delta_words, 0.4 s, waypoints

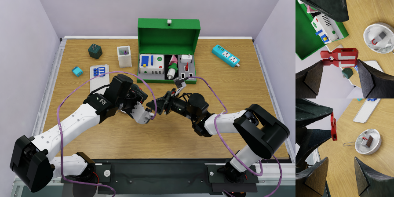R 19 796 434, -87 3 50, 38 70 61, 46. L -56 772 464, 49 71 51, -49 71 -51, 61. Camera 947, 0 87 49, 100 0 0

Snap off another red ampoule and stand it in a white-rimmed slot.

R left 3 up 16 away 2 tipaway 2 tipleft 2 open 1 L close 41
